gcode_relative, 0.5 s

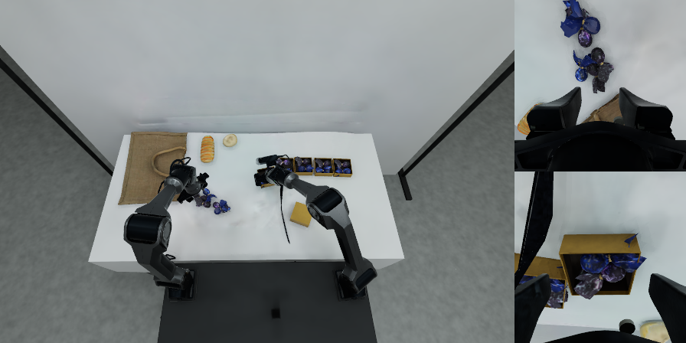R 442 -28 68, 42 10 -90, -21 98 1, 96. L 327 273 157, 14 3 -99, -74 67 -8, 47. Camera -116 29 1141, 48 0 -88, 0 -100 0

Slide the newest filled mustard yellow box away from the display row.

T1 G91 G1 X4.4 Y0.9 Z-31.2 A-0.1 B0.2 C0.0 S96.4
T2 G91 G1 X0.0 Y0.0 Z0.0 A0.0 B0.0 C0.0 S48.4
